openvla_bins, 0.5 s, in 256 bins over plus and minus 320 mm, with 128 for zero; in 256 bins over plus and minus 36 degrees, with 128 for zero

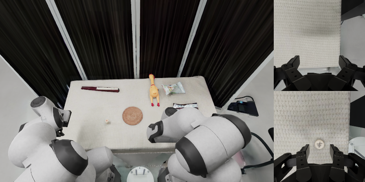R 182 294 1107, 0 56 83, -4 83 -56, 45. L -455 232 1014, 0 56 83, -4 83 -56, 85. Camera 1130, -1 -56 -83

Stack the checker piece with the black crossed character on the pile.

128 133 136 128 128 128 134 128 128 128 128 128 128 254
